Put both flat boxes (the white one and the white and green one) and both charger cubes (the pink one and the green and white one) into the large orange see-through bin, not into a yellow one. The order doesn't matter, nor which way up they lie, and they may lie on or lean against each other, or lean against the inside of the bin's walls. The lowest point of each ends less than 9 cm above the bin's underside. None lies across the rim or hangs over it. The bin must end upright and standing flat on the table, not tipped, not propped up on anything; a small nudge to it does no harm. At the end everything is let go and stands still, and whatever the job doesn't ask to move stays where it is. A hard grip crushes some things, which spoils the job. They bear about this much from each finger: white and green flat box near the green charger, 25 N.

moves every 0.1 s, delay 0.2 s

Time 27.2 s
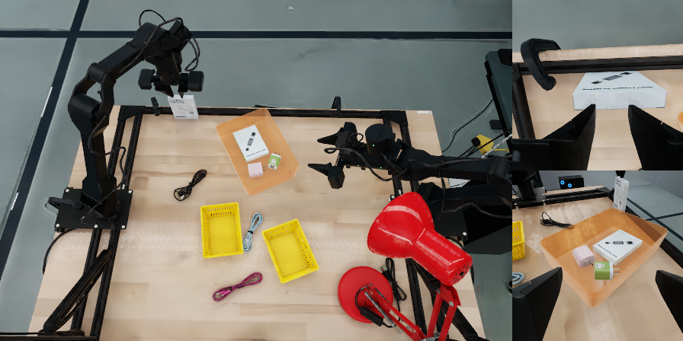C564 R541718367414539533535499594078 L437724420501600505600500492028

L500500503510545497506
L500500503509547495508
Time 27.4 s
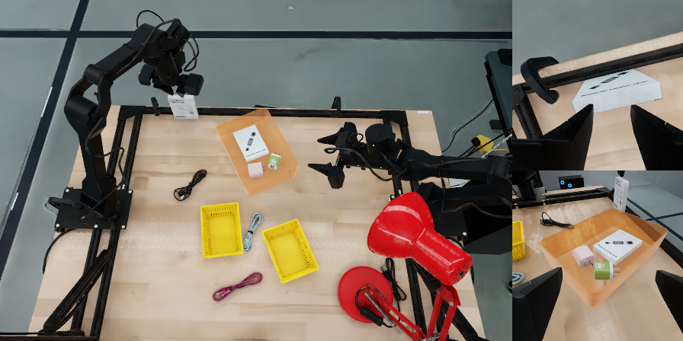C564 R541718367414539533535499594078 L437724420504599511593500463033

L501500502508547494506
L501499502507547493509
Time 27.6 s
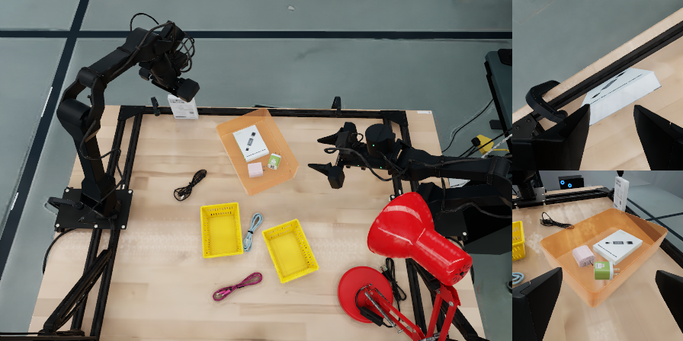C564 R541718367414539533535499594078 L437724421510598514580500440037

L500499502506547492506
L501499502504542492507
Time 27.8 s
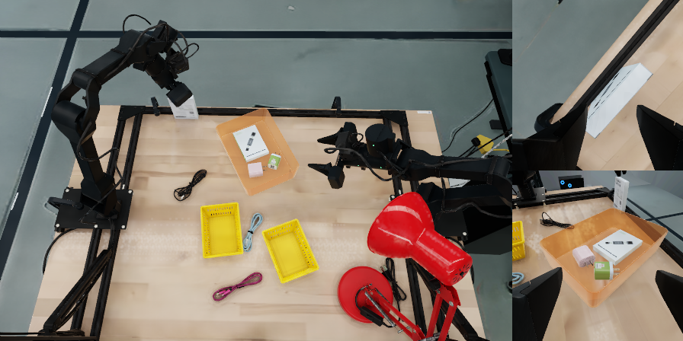C564 R541718367414539533535499594078 L436724422520597514557500418042

L500500502503538492500
L501500500501524495500
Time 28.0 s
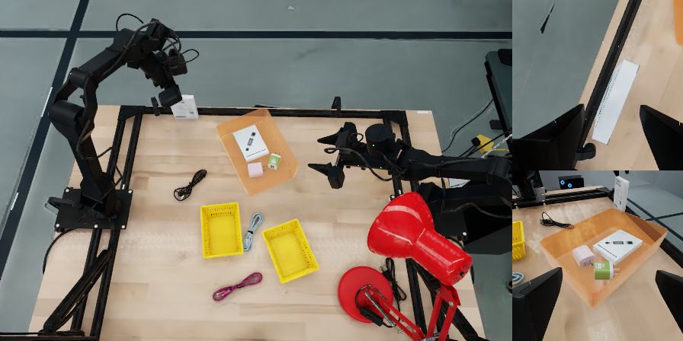C564 R541718367414539533535499594078 L436724422530595510529501404047

L501500500501513497500
L501499501500504499500
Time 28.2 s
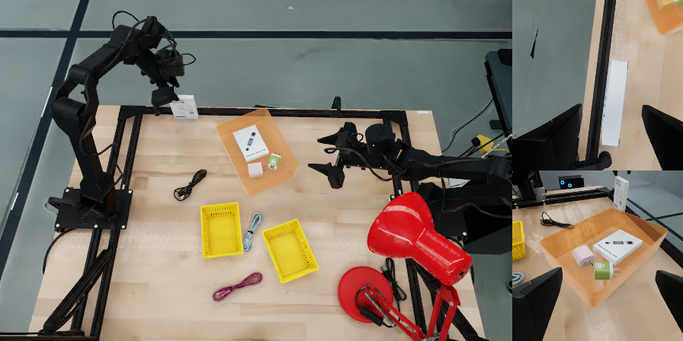C564 R541718367414539533535499594078 L436724422537593503506501400050

hold
hold
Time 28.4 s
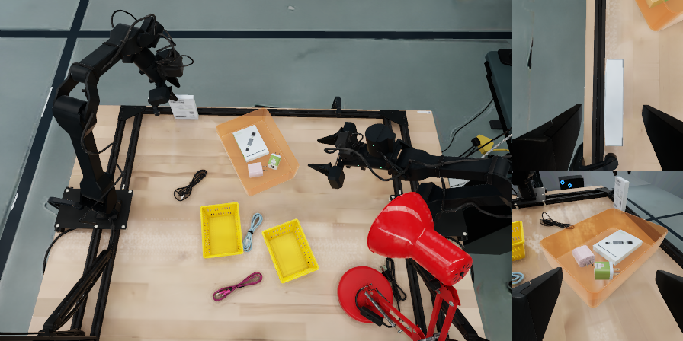C564 R541718367414539533535499594078 L436724422538592501499501400050

hold
hold
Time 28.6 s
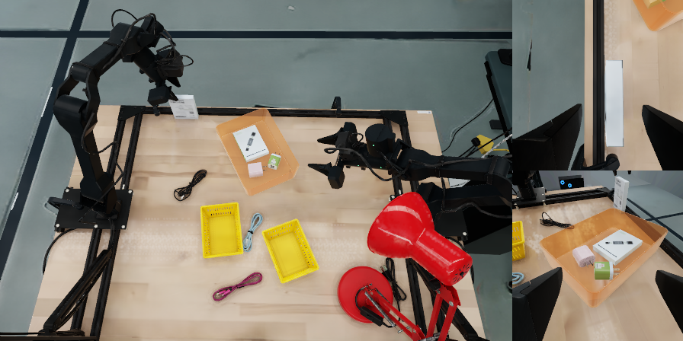C564 R541718367414539533535499594078 L436724422538592500498501400050

hold
L501502499
L501504498
L503512498501500500495
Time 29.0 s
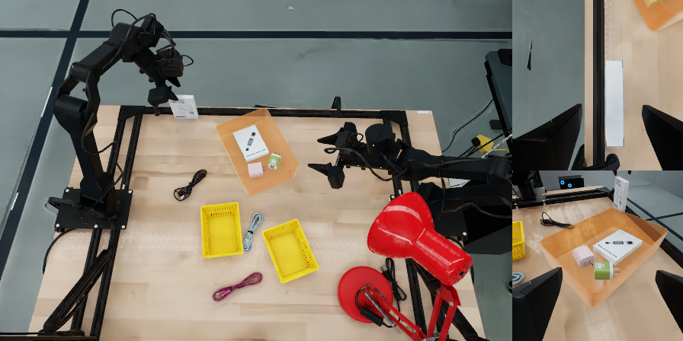C564 R541718367414539533535499594078 L436724423538592500498501400050

L504520498501500500495
L505523498500500500487
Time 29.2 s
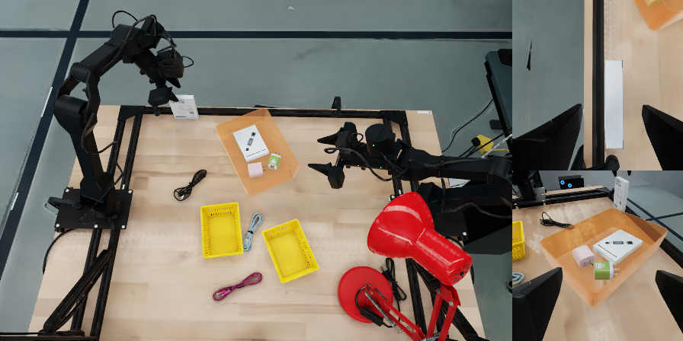C564 R541718367414539533535499594078 L436725422538592501498501400050

L505523499499500500489
L504517500500500500477
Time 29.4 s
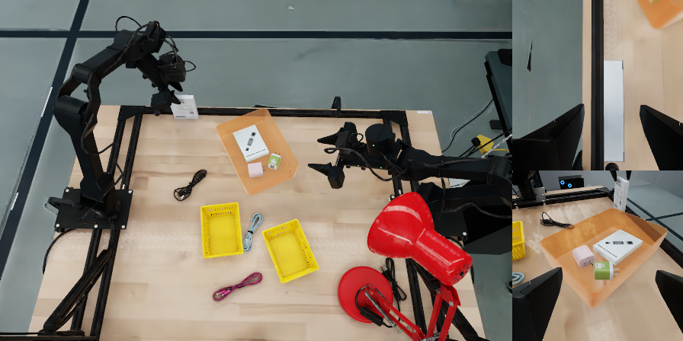C564 R541718367414539533535499594078 L438729422539592501498502400045

L502509500500500500483
L500503500500500500479
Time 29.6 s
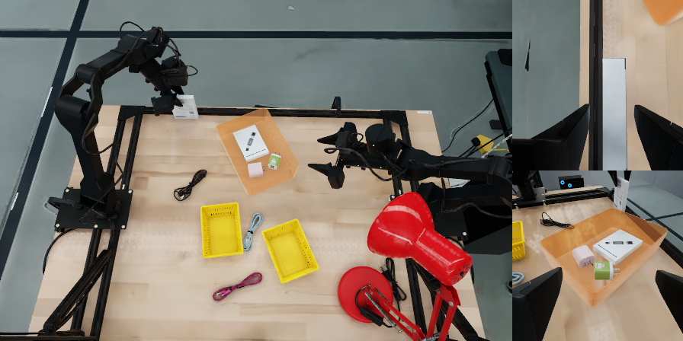C564 R541718367414539533535499594078 L438733422538592501498502400034

L500501500500500500487
L500501499500500500492
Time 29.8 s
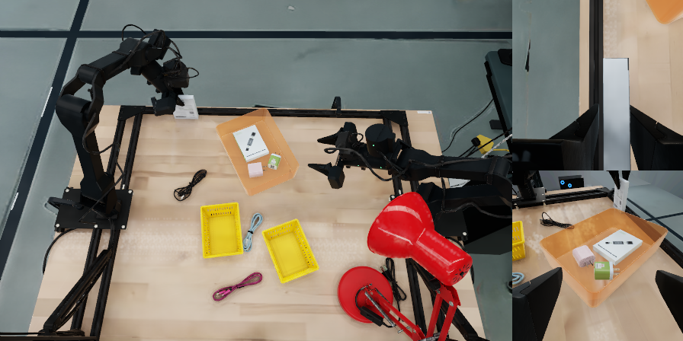C564 R541718367414539533535499594078 L439734422539592501498502400019

L500501499500500501493
L500501499500500501493
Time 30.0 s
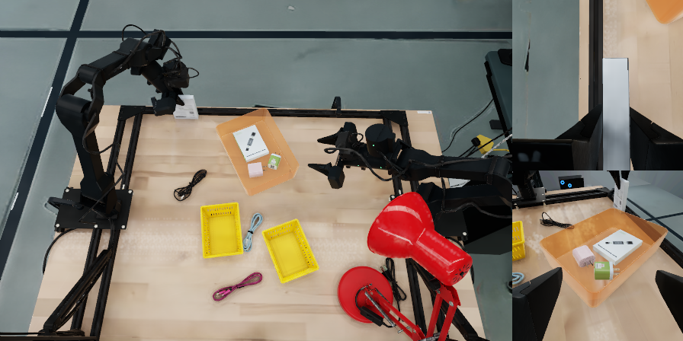C564 R541718367414539533535499594078 L439735422539592501498502400016

hold
hold
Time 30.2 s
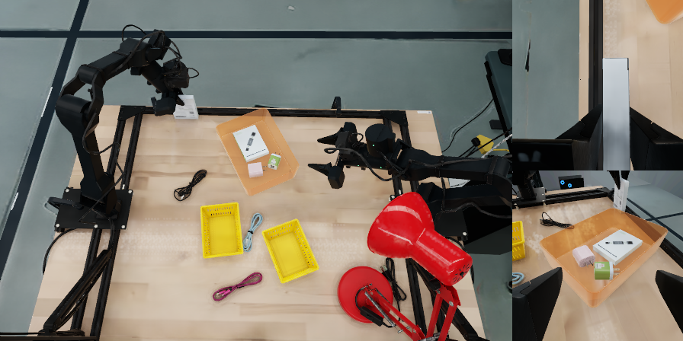C564 R541718367414539533535499594078 L439735422539592501498502400016

hold
hold
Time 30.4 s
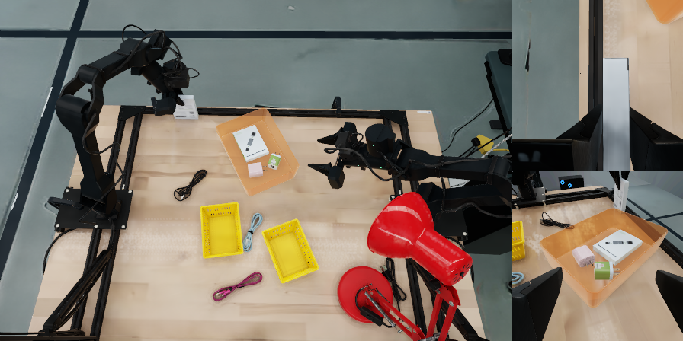C564 R541718367414539533535499594078 L439735422538592501498502400016

L500498500
L500497500
L500489500
L500480500
L510472497502497500490
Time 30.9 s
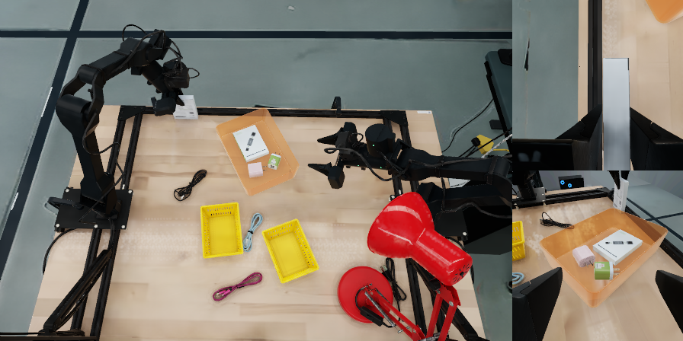C564 R541718367414539533535499594078 L439734421538593501498502400016

L518469494503495500490
L537467487506491501490
